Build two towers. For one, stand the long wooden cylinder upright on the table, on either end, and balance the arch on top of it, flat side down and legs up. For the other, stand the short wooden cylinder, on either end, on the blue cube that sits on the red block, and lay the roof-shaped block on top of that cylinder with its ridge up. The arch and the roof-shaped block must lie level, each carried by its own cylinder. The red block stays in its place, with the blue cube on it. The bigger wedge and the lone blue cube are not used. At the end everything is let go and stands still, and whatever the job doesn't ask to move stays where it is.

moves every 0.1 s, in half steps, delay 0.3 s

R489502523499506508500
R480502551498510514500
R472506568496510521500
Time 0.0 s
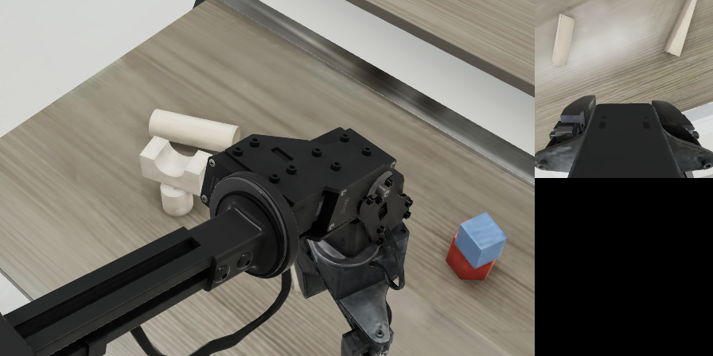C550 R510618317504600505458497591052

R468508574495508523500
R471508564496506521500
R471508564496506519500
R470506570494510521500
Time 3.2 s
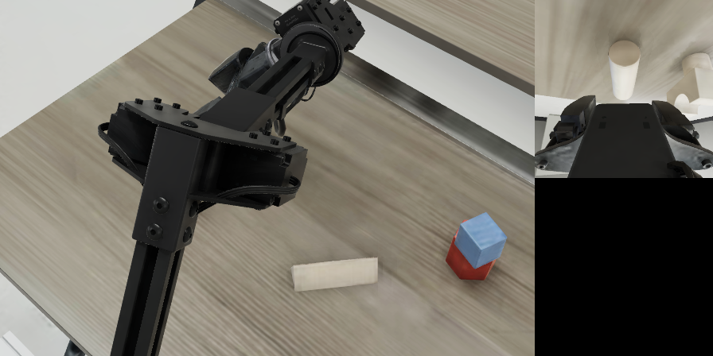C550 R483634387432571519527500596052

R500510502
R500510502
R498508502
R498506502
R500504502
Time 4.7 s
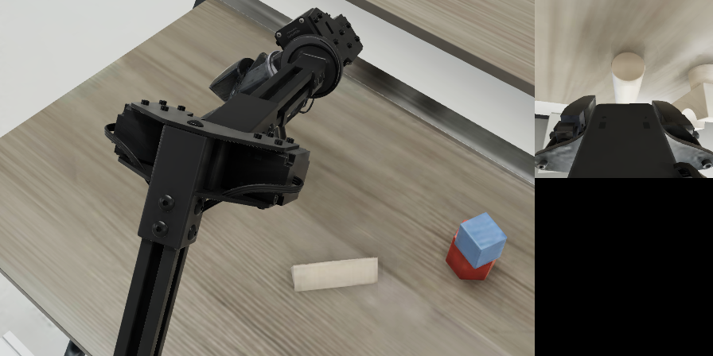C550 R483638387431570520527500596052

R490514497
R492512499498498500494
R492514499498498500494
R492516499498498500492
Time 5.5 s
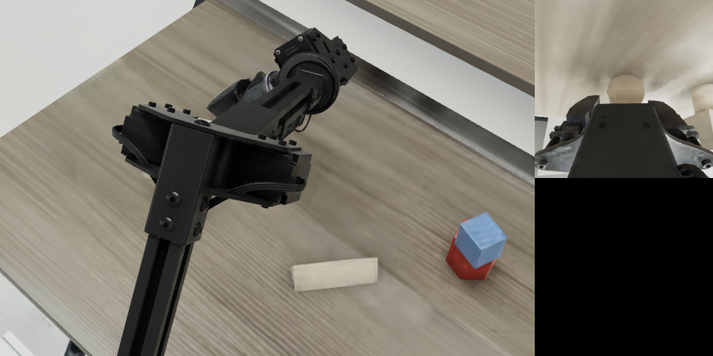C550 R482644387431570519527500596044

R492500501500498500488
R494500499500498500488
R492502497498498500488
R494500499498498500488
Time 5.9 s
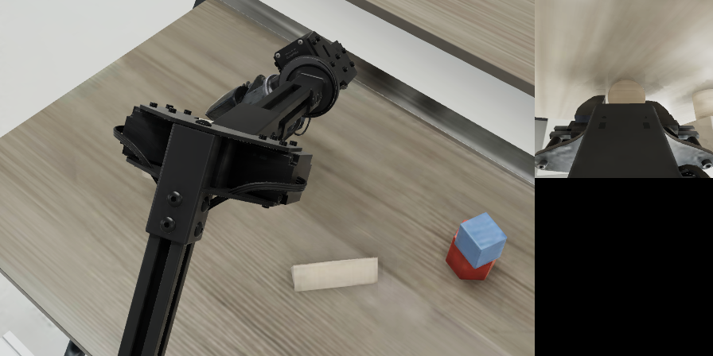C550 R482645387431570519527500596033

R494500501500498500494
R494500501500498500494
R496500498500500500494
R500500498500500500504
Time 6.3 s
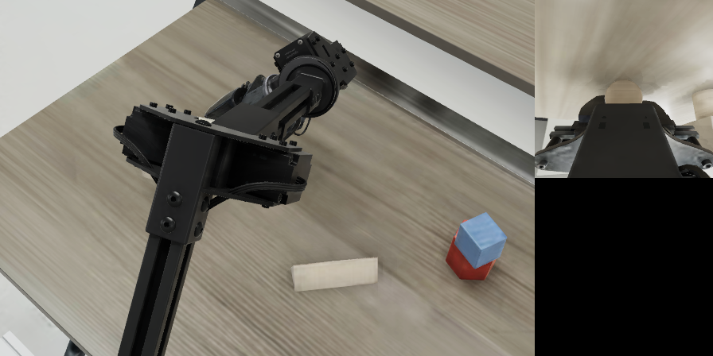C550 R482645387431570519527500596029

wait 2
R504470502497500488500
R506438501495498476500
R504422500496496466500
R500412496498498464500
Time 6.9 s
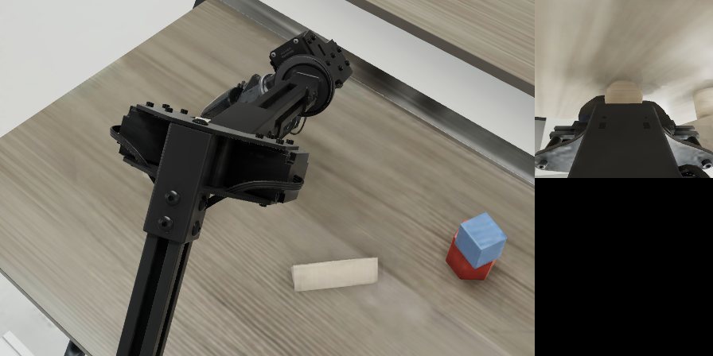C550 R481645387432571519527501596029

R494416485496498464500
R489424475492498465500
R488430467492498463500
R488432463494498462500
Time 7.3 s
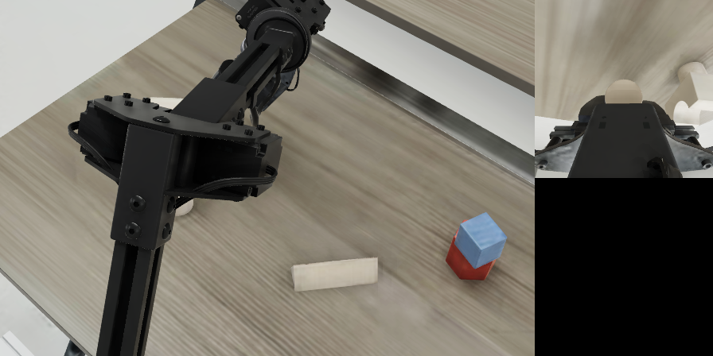C550 R482635385449585512527502596029

R483436454494498462500
R484442450494498462500
R481450444494498464500
R481456440494498464500
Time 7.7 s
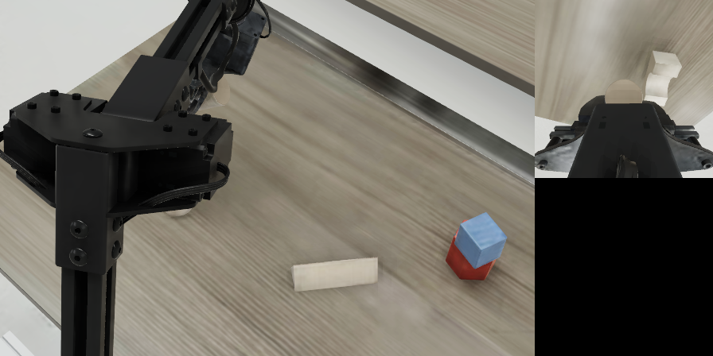C550 R480624379474596506527502596029

R481464438494498462500
R480470436494498462500
R478478434494498462500
R478484436494498462500
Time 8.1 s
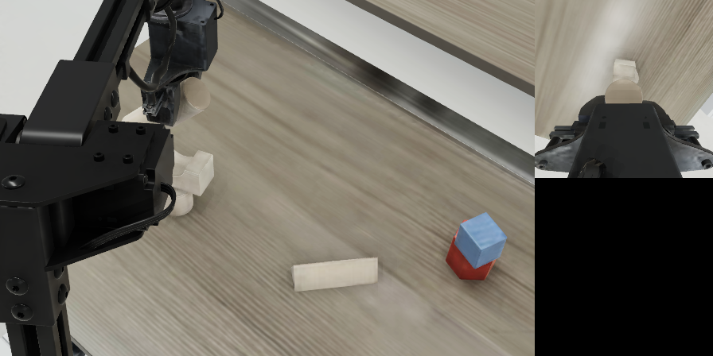C550 R477617368500600498527502596029

R478494436492498465500
R481502438492498465500
R483520444492498463500
R485532453492498465500
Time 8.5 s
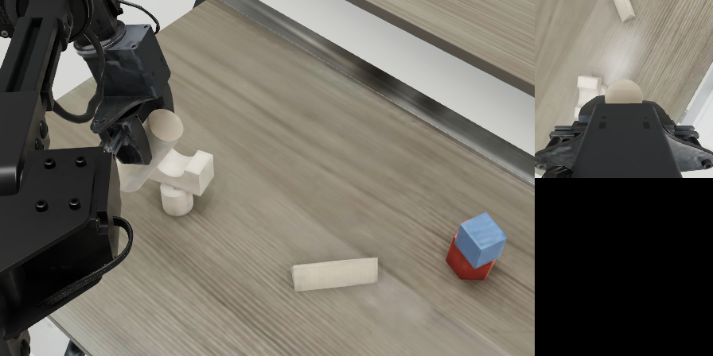C550 R474616355527596491527501596029

R491522471493496477500
R494522487494498481500
R499528492495500478500
R499532492493498479500
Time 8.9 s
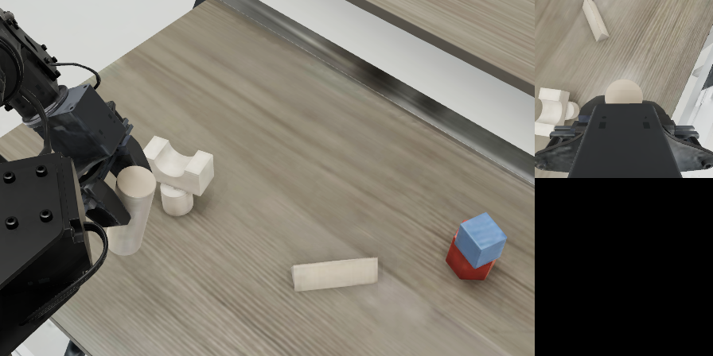C550 R471621344548587486526501596029

R499524494496500482500
R500512498499500490500
R502510500499500492500
R504510500499502488500
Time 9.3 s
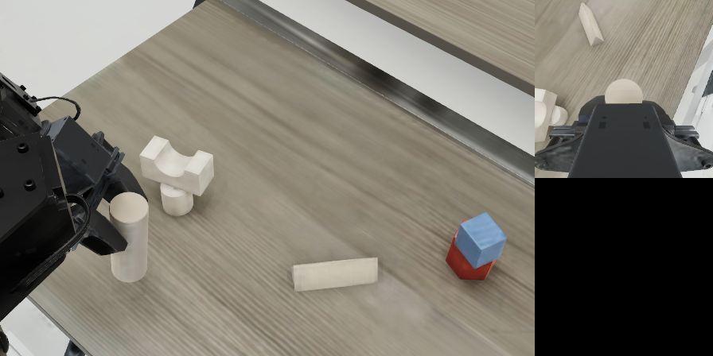C550 R470626342559579484526501597029

R504512500499502488500
R504512500497500488500
R504512500497500488500
R504512500499502488500
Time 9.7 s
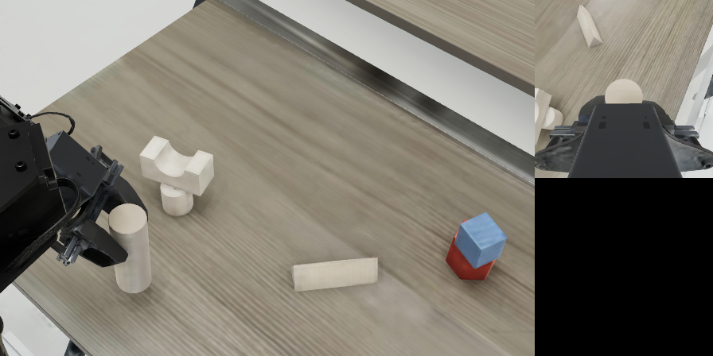C550 R470629342563576482526501597029

R504506500499502490500
hold
R504496500
R504496500
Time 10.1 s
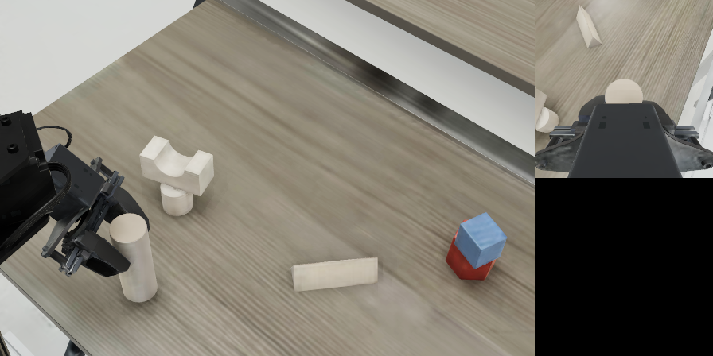C550 R470632342567572481526501597029

R504496500
hold
hold
hold
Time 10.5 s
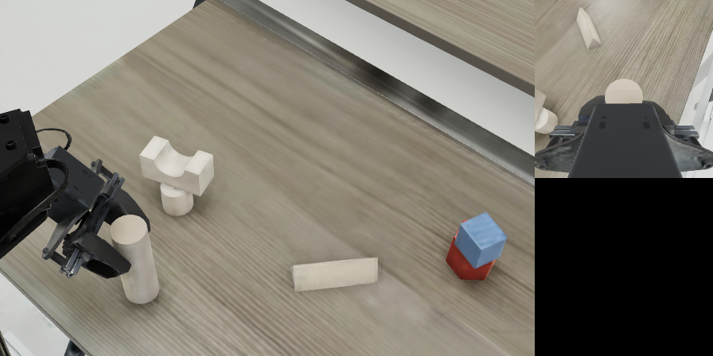C550 R470632342568571481526501597029

hold
R501502508502500502500
R501506512
R501508512502500504500
R503508510
R503506506
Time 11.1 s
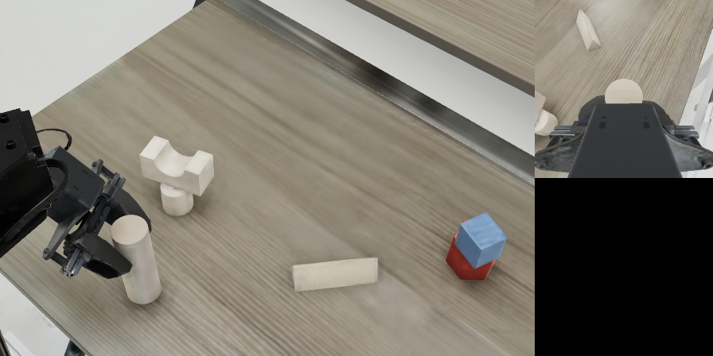C550 R471632341569570481526501596029

R502510504502500502500
R504510502
R502508502500500502519
R502504504500500502519
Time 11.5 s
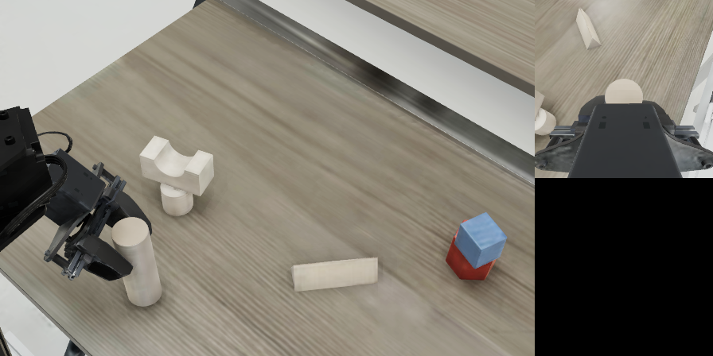C550 R471633342569569480526501597029

R504504502500502502512
R502504502
R502502502
R502502504
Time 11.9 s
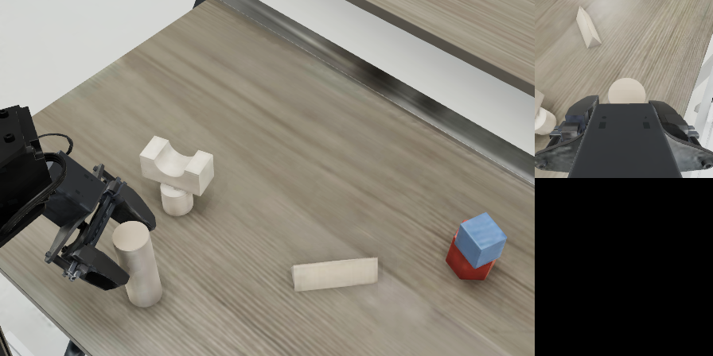C550 R471634342569569481526501597047

R502504504
hold
hold
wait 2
R490474503503502510505
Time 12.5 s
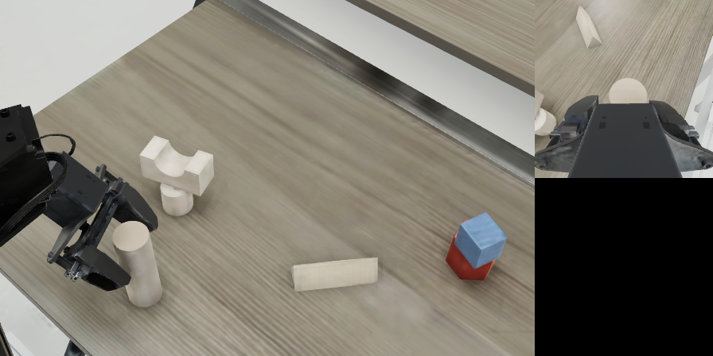C550 R471634342569570480526501596047

R481448506506504519505
R482432514511506529500
R486426518514506533500
R498438534514508533500
R506450550516506532500
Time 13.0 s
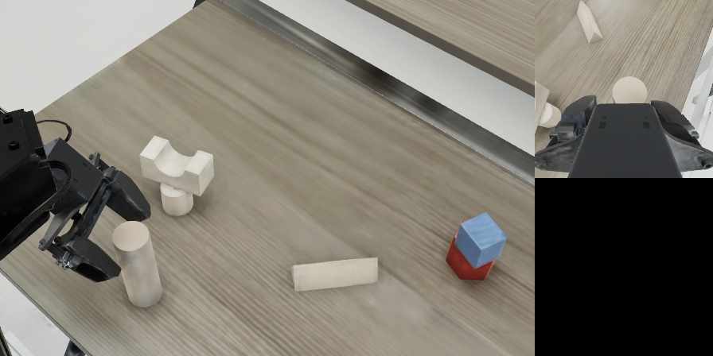C550 R469630343563576482526502596051

R519476556514508533500
R525496560510510531500
R531512561512510531500
R533526557510508531500
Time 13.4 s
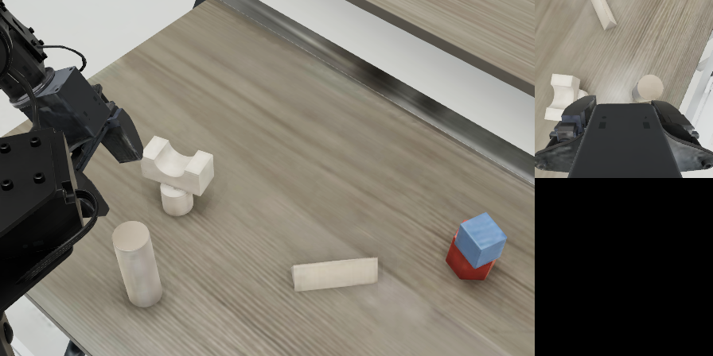C550 R468620351543589487530500596051

R522516532504506518500
R519518526506506515500
R514522531507504521500
R517522528506504519500
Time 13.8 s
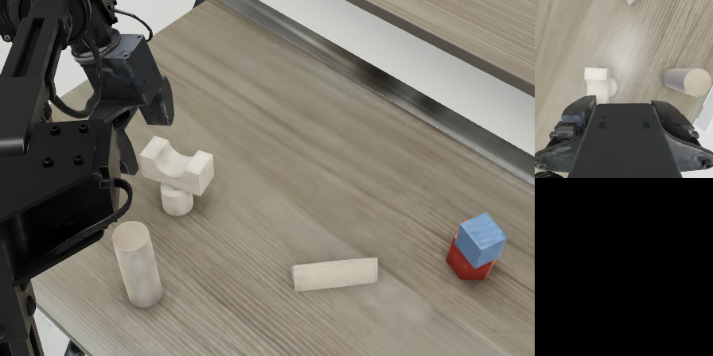C550 R473622362523597492535499594051

R514514518503504512500
R507514509501502510500
R501516506503502510500
R500518504503502508500
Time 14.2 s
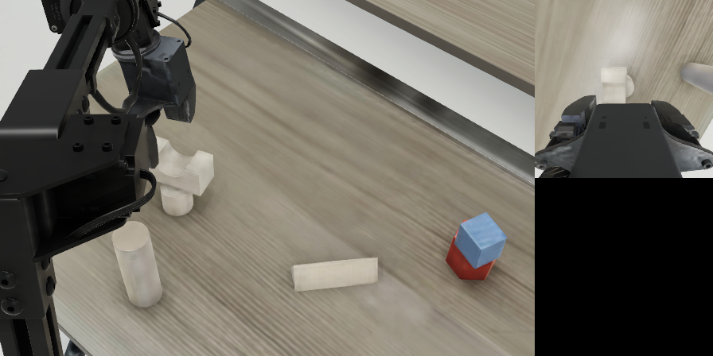C550 R476626367511599496537500593051

R502518502501500508500
R500518500499500508500
R500518500499502508500
R500518500499500508500
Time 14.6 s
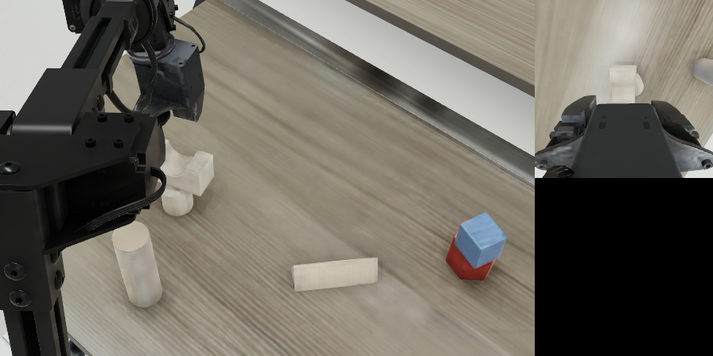C550 R476628370505600500538498592051

R500514500499500506500
R500508496
R498504496
R498502498
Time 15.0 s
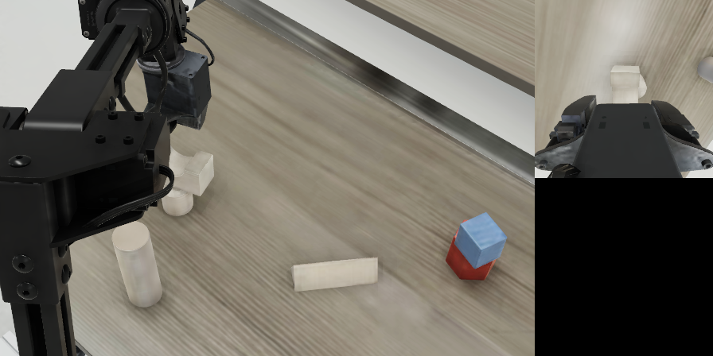C550 R477631370501600500539500592051

hold
R496502498
hold
hold
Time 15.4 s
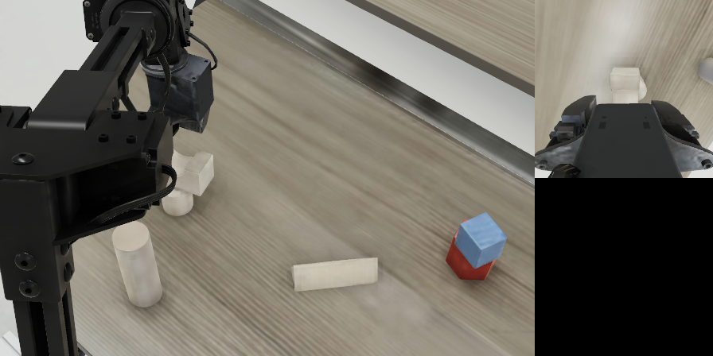C550 R477632370500600499539500592051

R500510498
R502520498
R502524500
R500522500
R500518500
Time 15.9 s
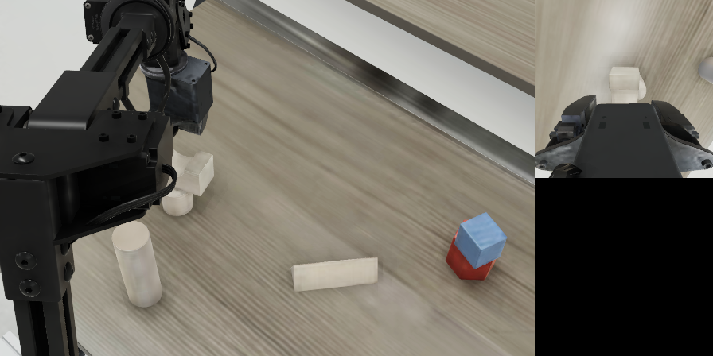C550 R477633370500600499539501592051

R500510498
R500508500500500500494
R500512500502500500494
R500516500500500500493
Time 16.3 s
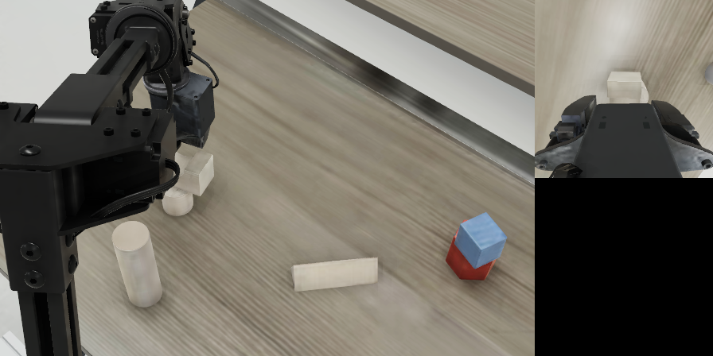C550 R477637370500600499539501592051

R500516498
R500508500500500500488
R500502500500500500488
R500500500500500500488
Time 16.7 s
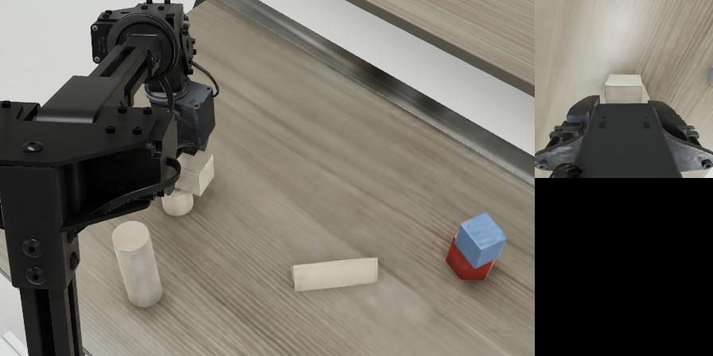C550 R477639370500600499539501592044

R500500502502500500488
R500498502502500500488
R500498502500500500494
R500498502500500500494
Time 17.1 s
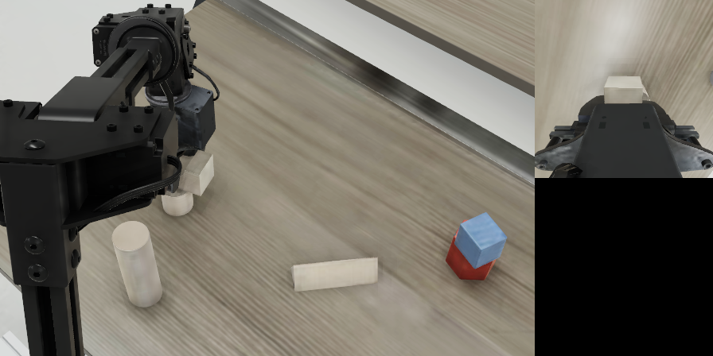C550 R477640370500600499539501592030

R500500500500500500494
R500500500500500500504
hold
hold
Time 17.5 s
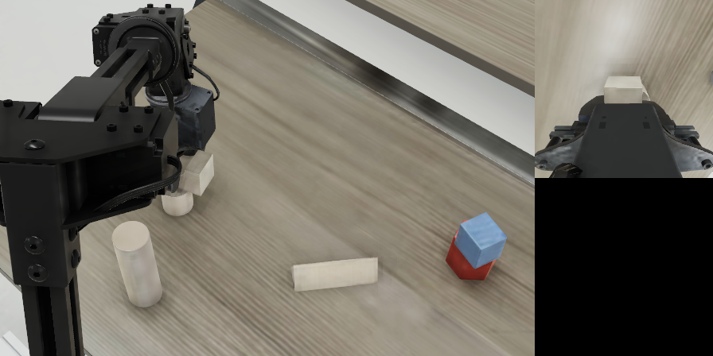C550 R477640370500600499539501592029

R500470502502500500500
R501440506504500500500
R491424479
R481412456502500500500
R478414434
R480422428502500498500
R478434428
R478446432
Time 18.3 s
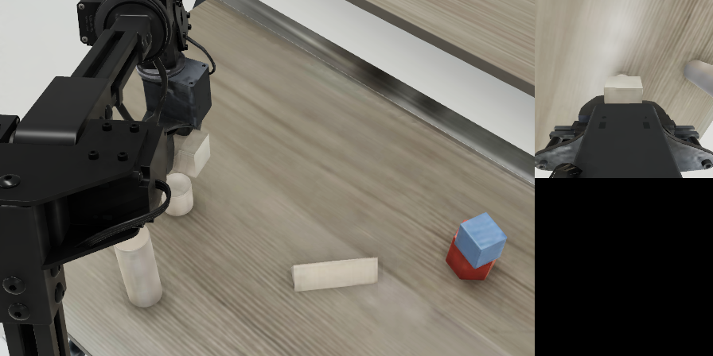C550 R476628364500600499540501592029

R483458440
R484482448504498498500
R487500453
R487506461504498498500
